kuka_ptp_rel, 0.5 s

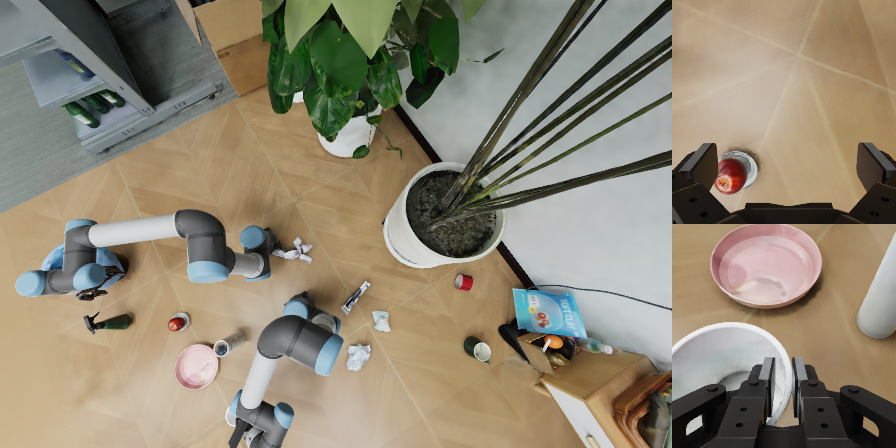R joints -327 -90 122 -122 -135 91, -382 -404 212, -38 60 -70, 85 53 0, 11. L joints -23 -85 82 -87 -90 45, -539 288 365, 1 0 -100, 93 37 1, 85. Camera 222 -190 1437, 12 19 -97, 85 -53 0

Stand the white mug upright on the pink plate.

R: PTP_REL {A1 -16.47, A2 9.96, A3 -8.21, A4 2.10, A5 -0.29, A6 5.78}
R: GRIP(0.0)
L: GRIP(85.0)
